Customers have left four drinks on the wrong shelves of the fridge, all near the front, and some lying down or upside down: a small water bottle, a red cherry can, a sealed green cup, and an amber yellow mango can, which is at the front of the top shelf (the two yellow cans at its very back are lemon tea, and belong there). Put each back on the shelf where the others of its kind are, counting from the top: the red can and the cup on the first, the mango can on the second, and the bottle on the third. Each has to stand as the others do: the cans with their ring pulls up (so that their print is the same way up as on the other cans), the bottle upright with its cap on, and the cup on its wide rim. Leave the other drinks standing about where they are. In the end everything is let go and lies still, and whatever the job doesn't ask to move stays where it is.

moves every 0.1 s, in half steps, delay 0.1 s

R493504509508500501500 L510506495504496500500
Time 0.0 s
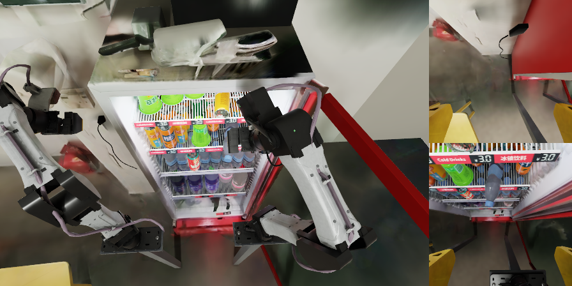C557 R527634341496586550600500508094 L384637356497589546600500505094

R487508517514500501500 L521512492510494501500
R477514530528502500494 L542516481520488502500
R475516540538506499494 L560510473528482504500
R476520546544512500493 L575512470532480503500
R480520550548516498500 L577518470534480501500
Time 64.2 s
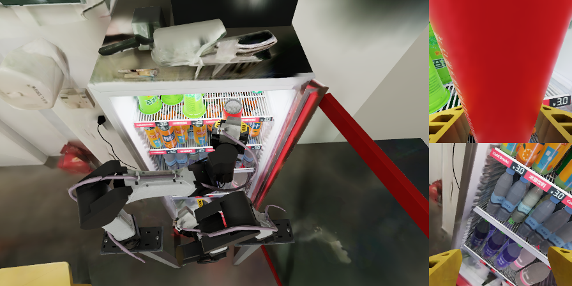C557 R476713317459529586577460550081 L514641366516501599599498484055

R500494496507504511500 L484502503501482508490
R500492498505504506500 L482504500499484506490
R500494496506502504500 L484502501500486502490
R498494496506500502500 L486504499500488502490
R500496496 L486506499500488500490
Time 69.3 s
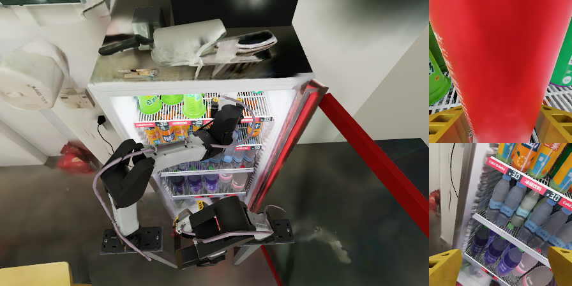C557 R476712316459523588580462547081 L512647397509515598600498491057

L496512480498498504516
L508490458
L506484434
L505462416507502493500
L508458408507502491500
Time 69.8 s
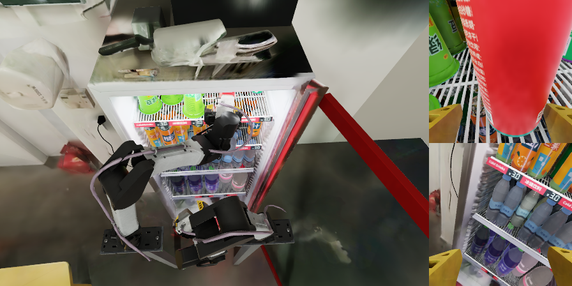C557 R476712316459523588580462547081 L508655392506520598600504494075

L506460410505500488500
L505480420503498490500
L506498426499498490500
L510516435497498490500
L511526439495498488500
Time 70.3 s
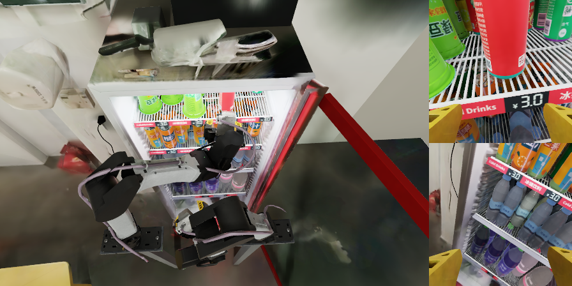C557 R476712316459523588580462547081 L508657376505523597600506493075

L513530443493500487500
L515534447493502485500
L516538453491504485500
L518546457489504487500
L519554460487506489500
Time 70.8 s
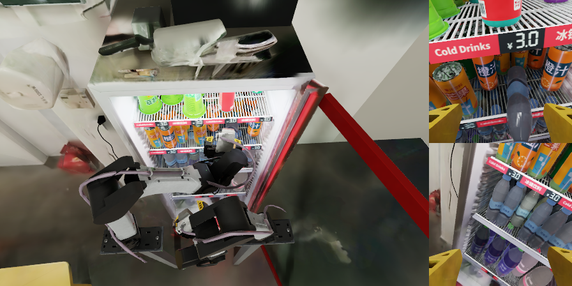C557 R476712316459523588580462547081 L508670367505531595600505493075

L523562462485506489500
L525568464485508493500
L529566466485510493500
L529556470485510493500
L528550474487510493500
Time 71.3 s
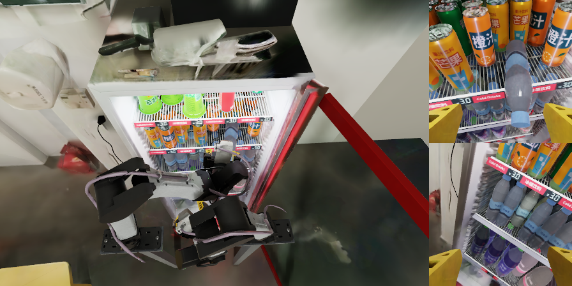C557 R476712316459523588580462547081 L508683361506539592600504492075

L528540478489510493500
L530536480491510493500
L531528485493508493500
L533524487495508492500
L533518491497508492500
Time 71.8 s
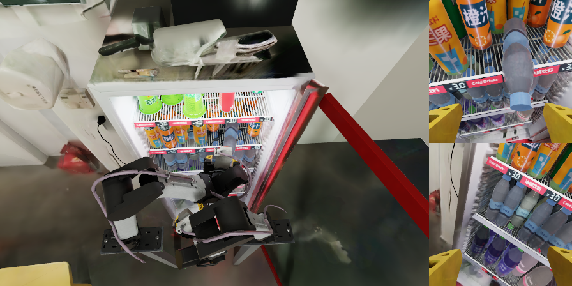C557 R476712316459523588580462547081 L508691359507545589599504490075

L533514493499508492500
L531514495499506494500
L528514496498506496500
L528512498499506494500
L530508501501506492500
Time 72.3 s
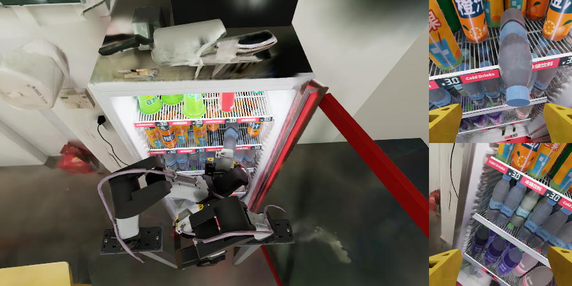C557 R476712316459523588580462547081 L509696359508547588599503489075

L530506501501506494500
L528510500500506496500
L526504500500506496500
L526498500501506494500
L524494500501506494500
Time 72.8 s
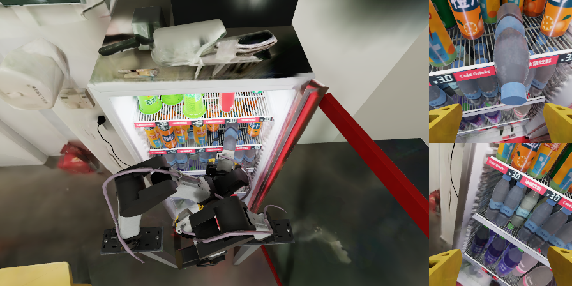C557 R476712316459523588580462547081 L510698360509547588599502489075

L524494498500506496500
L522494498500504496500
L522494498500504496500
L522492500500504496500
L520490500500504496500
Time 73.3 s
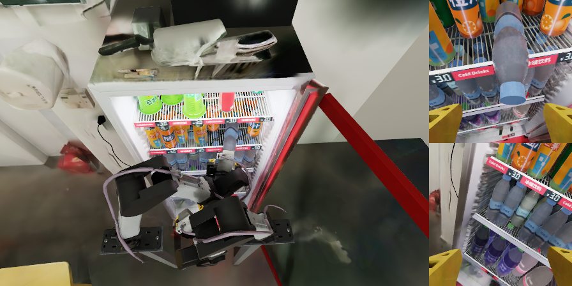C557 R476712316459523588580462547081 L511699360510547588599502488075

L518488502
L514488501
L508494501
hold
hold
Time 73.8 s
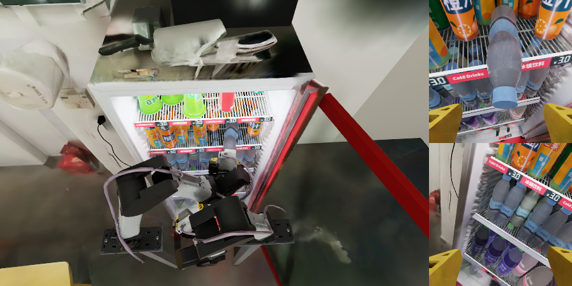C557 R476712316459523588580462547081 L513698360511547588599500487075

hold
L503510516504500500500
L505518533508500499500
L504530543510500503500
L498534552509498507500
L498530550507500507500
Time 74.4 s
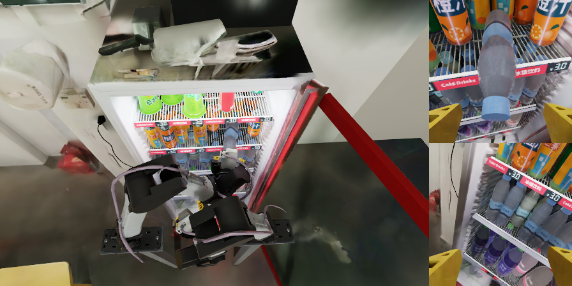C557 R476712316459523588580462547081 L516700365514542590599497486075

L498522546505500506500
L499516538503500506500
L501510536
L499508530
L500506528
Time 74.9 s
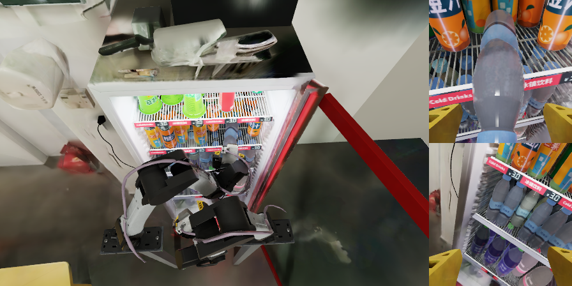C557 R476712316459523588580462547081 L516704373512538592599500487075

L498504526
L498504524
L498504522
L498504520
L498504520
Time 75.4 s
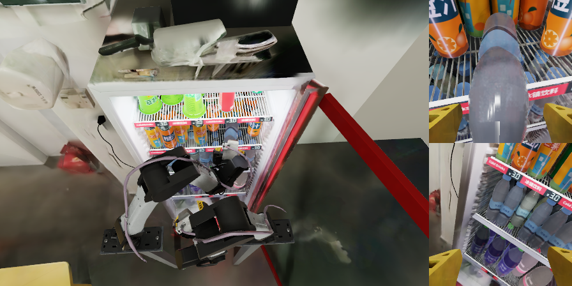C557 R476712316459523588580462547081 L517705377512538592599500487075

L498504520
L498504520
L498504520
L497504516
L497502512
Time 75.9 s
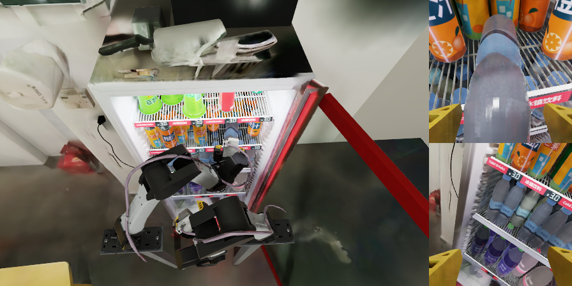C557 R476712316459523588580462547081 L517705380512539591599500487075

L495502508
L496502506
L496504506
L496504506
L496502504
L498502502
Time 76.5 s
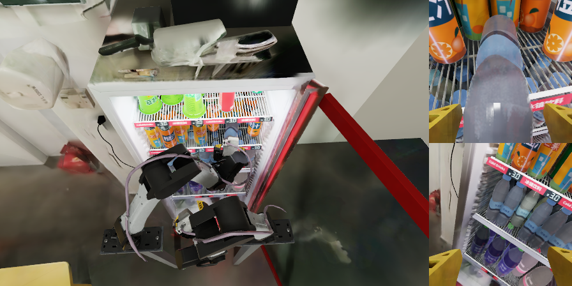C557 R476712316459523588580462547080 L517705381512539591599500486075

L498502502
hold
L498502502
hold
L498502502
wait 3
L498500502502500500460
L498500502502500500460
L498492498502502500480
L499484494504500500481
L499476494506500501481
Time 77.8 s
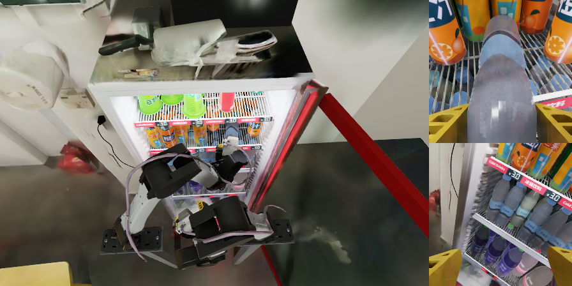C557 R476712316459523588580462547080 L517705382512538592599500487055

L499470492508500499490
L499470492506500499490
L497472492506500499490
L499470492506500499490
L497470494506498499490
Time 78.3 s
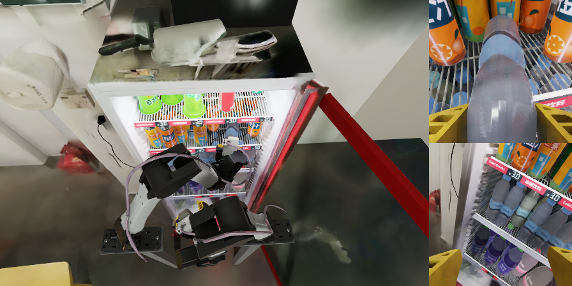C557 R476712316459523588580462547080 L517705382513538592599501486054

L499470492506498497490
L497470494506498497490
L497472494506498497490
L496472496506498499490
L498472500504498496490
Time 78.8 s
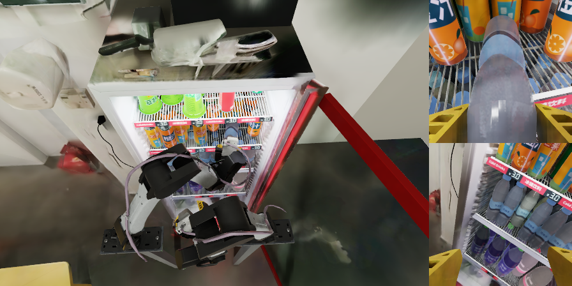C557 R476712316459523588580462547080 L516705381513538592599501486054

L500474502504496496490
L502474504504496494490
L504474504504496494490
L506476504504498494490
L506480504504498494490
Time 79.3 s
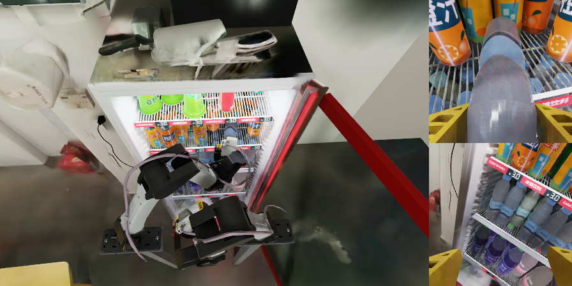C557 R476712316459523588580462547080 L515704381512537592599502486054

L506486502
L506490502
L508492503
L508492503
L506492502
L504488482500500496490
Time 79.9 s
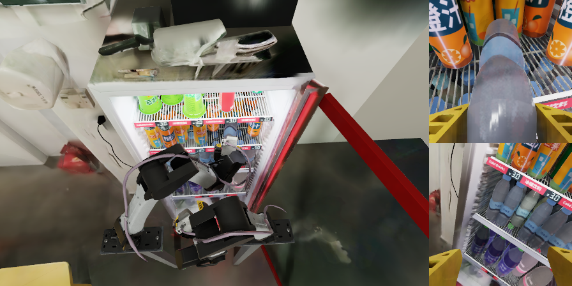C557 R476712316459523588580462547080 L515703381511536592599502487054

L501486462496500498490
L493484437494502499490
L483490422490502501490
L469498419486502505490
L462500423483502507490
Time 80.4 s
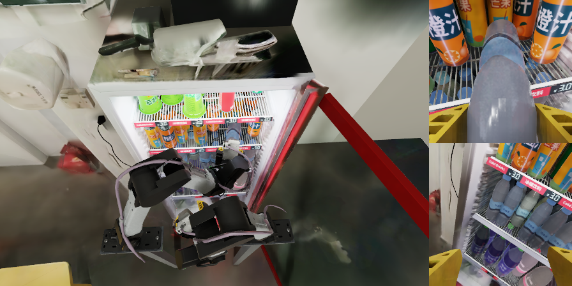C557 R476712316459523588580462547080 L517696371515538591599500484054

L458490428482506504490
L458482432480510504490
L460480432478514504490
L464484431475516506490
L465498437471514506490
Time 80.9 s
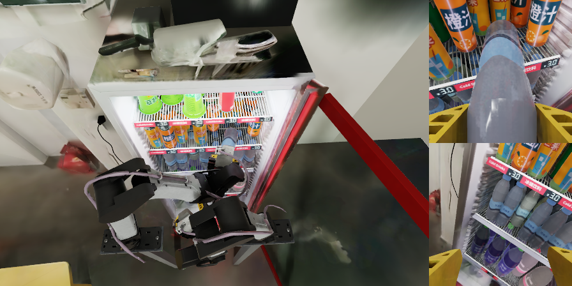C557 R476712316459523588580462547080 L510687357520548585597500477054

L465510443469512505490
L461524459464504501490
L457534468458496498490
L456538478454490496490
L459532486455486492490
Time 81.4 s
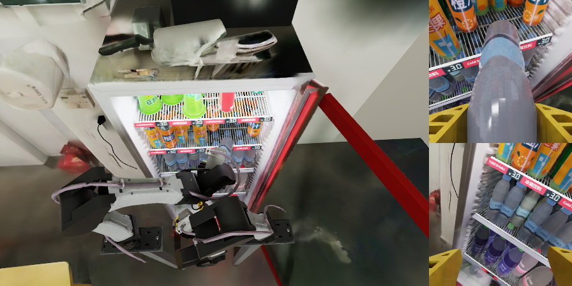C557 R476712316459523588580462547080 L503684347523564573596496473054

L464520493457482490490
L472508494457482486490
L477502492455482484490
L473504488451482486490
R509488507499502506500 L469508481447482487490
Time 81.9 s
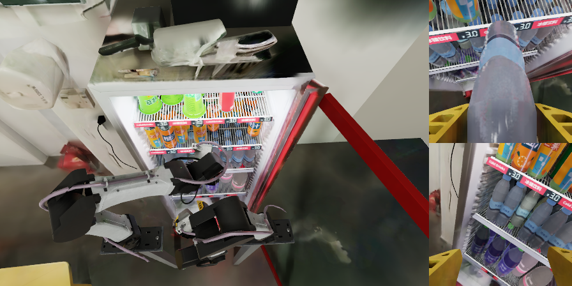C557 R476712316459523588580462547080 L493686345518581556598487487054

R519478512497504510500 L472512478445482487490
R525470516497506512500 L474512474445482485490
R521460518497508516500 L476510472443484485490
R517460517496508518500 L475508468443484485490
R514462521498510518500 L477508466441484485490
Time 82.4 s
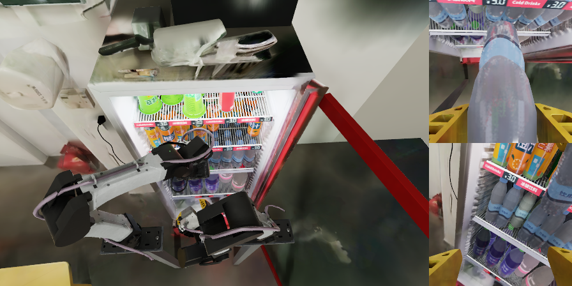C557 R478709317459523588582467547080 L483686342516593532598481507054

R510458525498512520500 L481508464443486483490
R506452527498514522500 L487508465445488483490
R506460521499512516500 L501510470457494486490
R504466518501510512500 L503512468459496488490
R498466518499510514500 L501514468457496488490
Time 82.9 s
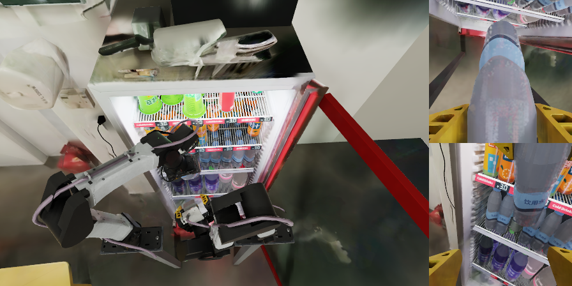C557 R478702320461521590587477544080 L476684340518597514595479523054

R499470516499510512500 L495518465455494490490
R499476510501508508500 L499520468455496490490
R498484506501506508500 L503518468457498490490
R496484506501504510500 L505518468457498488490
R498484506501504508500 L505516468459498488490
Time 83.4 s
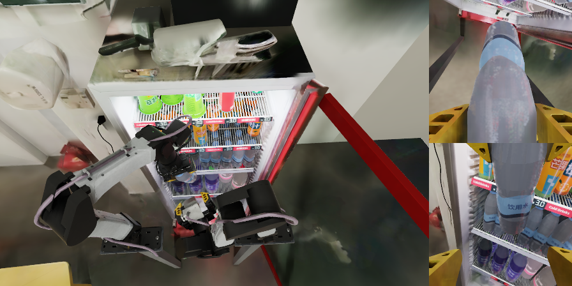C557 R478700321463521590589480541080 L472684338520598502593480532054

R501488506502504504500 L503516468457498488490
R501490506 L505516466459498488490
R500490504 L507516468459498488490
R498494502 L513516469463500489490
R498496500 L516516471467502489490
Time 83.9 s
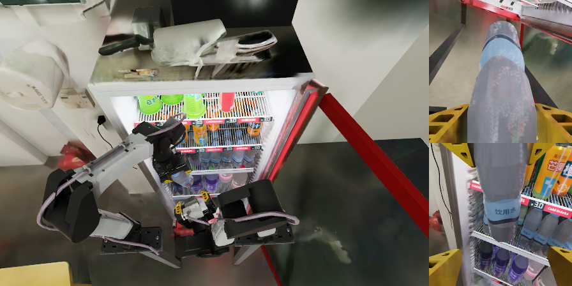C557 R478699322464519591590482540080 L469684336521598494591482537054

L518514473469502489490
L516514473471502489490
L516514473471502489490
L516514473471502489490
L518512475475502490490
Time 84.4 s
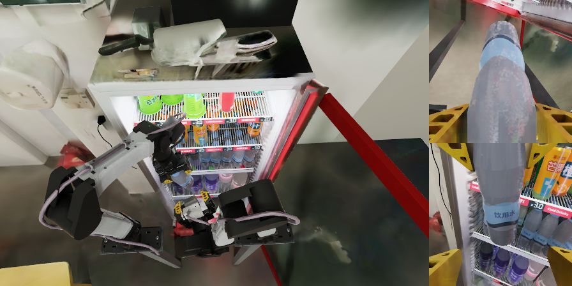C557 R478699322464519591590483540080 L469685336522597490591483537054

L518506481483500489490
L515500487489500489490
L511498489493500491490
L507500493494500496490
L504500494
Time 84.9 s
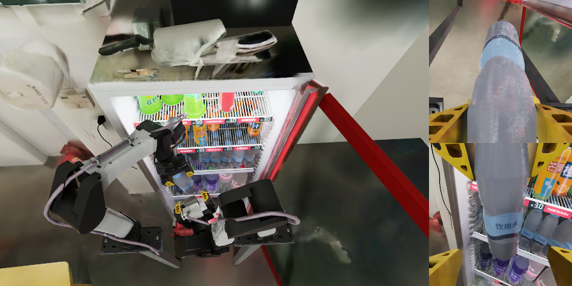C557 R478699322464519591590483540080 L471686334526595483591482538054

hold
hold
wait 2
R497500508
R495500514
R494504524501498492500
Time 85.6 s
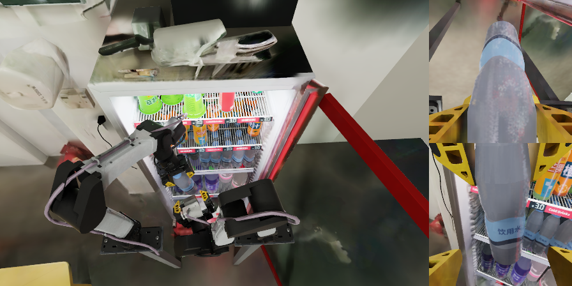C557 R477697322464518591591487539080 L471686333527595481591482538054

R499512530502496482500
R503524530502494474500
R504530526502492472500
R500532520502490474500
R500530518500490476500
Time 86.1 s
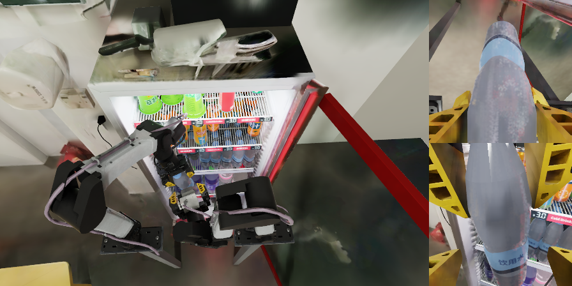C557 R474694329466516593593491536080 L471686333527595481591482538054

R503530514500490476500
R501528510500492482500
R501530508499492484500
R501528510497492484500
R499526510497492486500
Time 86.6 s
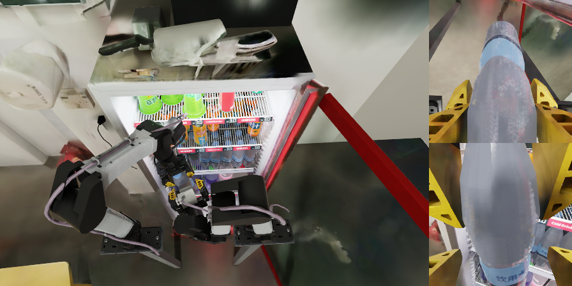C557 R473695332466517593592486537080 L471686333527595481591482539054

R497524510497492490500
R495522508497492490500
R495524508497492490500
R494522503497492492500
R494522499497492492500
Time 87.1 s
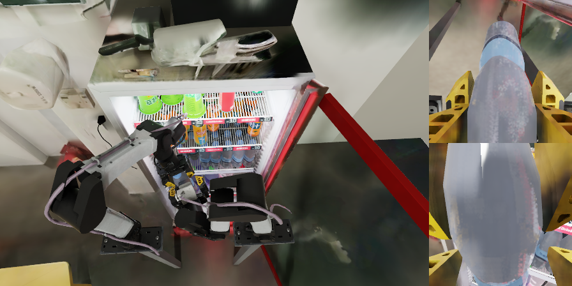C557 R473695336466517593592484536080 L471686333527595481590482539054

R494520496497492492500
R496518496499492494500
R496518496499494494500
R498520496497494494500
R500518496497496494500
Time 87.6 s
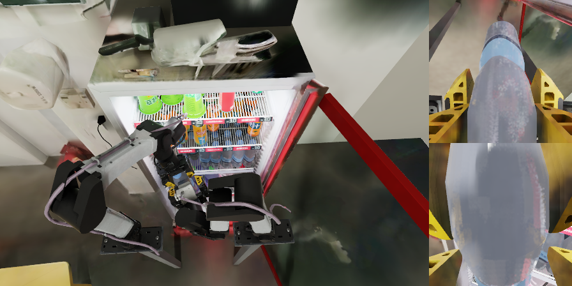C557 R472696336465518592591483538080 L471686333527595481591482539054

R500510498
R500508498
R502504498
hold
hold
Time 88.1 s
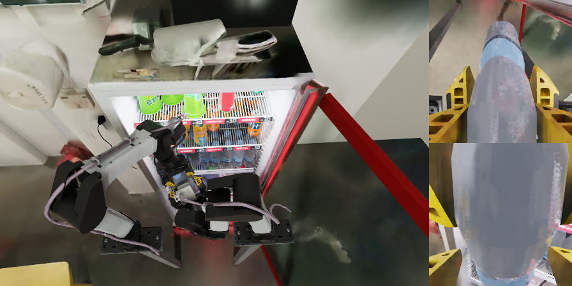C557 R472698335464520591590481540080 L471686333526595481591482539054

hold
hold
R502500500500500500460
R502498500502500500460
R502498500502500500475
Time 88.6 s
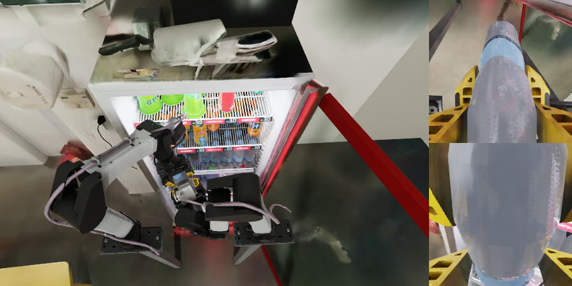C557 R472698335464520591590481540057 L471686333526595481591482539054

R500500500500498500481
R502500500500500500481
R500500500500500500481
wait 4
L500500500500500500532
L500500500500500500532
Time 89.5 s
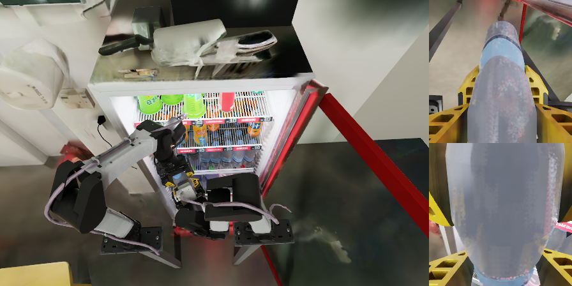C557 R472698335464520591590481540054 L471686333526595481590482539059

L492482503500500500521
R500488502504504504490 L482468502
R505500516497508508490 L473448510506504502500
R510514529491512509490 L465440515516510503500
R516534546483516511490 L455450512530520505500
